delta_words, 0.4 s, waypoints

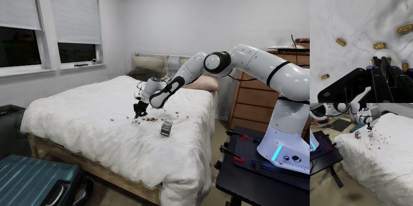R -118 506 1063, -38 89 25, 74 46 -49, 9. Camera 564, 1 35 94, 100 -4 0

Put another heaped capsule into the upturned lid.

R left 3 down 11 tipaway 0 open 11
